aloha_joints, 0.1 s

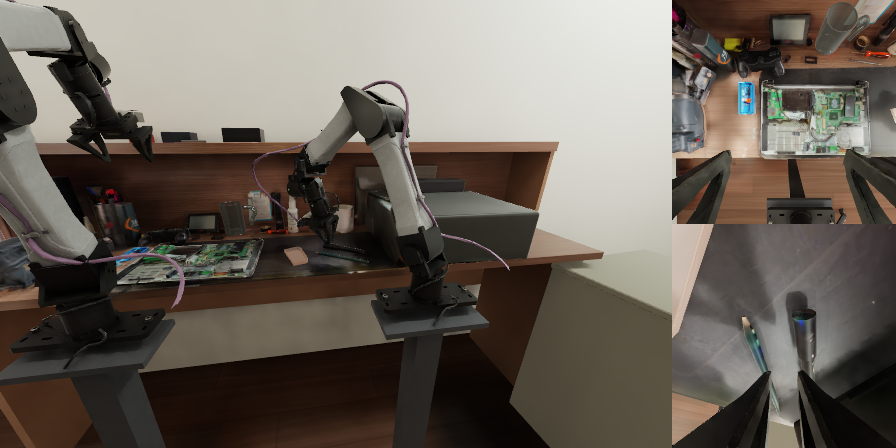R joints 36 115 80 -61 14 -14, 299 -141 53, 7 -26 -96, 77 -59 21, 20. L joints 13 73 91 -80 6 11, 269 352 310, 48 0 -88, 0 -100 0, 90. Camera -395 -64 338, 94 -13 -32, -14 -99 0
[0.220, 1.276, 1.583, -1.390, 0.106, 0.193, 1.00, 0.635, 2.001, 1.393, -1.067, 0.248, -0.250, 0.23]

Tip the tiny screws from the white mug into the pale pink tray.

[0.220, 1.276, 1.583, -1.390, 0.106, 0.193, 1.00, 0.567, 1.885, 1.288, -0.813, 0.264, -0.176, 0.70]
